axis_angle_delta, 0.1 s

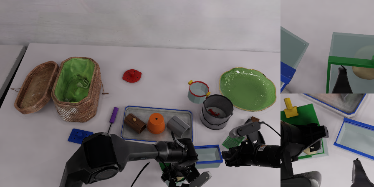R 172 -194 189, 41 42 -81, 50 -85 -19, 25. L 165 -52 37, 14 -1 -99, -62 77 -10, 53. Camera -217 56 957, 62 4 -78, 6 -100 0

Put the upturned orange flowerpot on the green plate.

right position: 0.0 0.0 0.0; gripper: 2.6
left position: -0.2 0.0 3.6; rotation: -0.75 -0.65 -0.12 4.5; gripper: 5.3
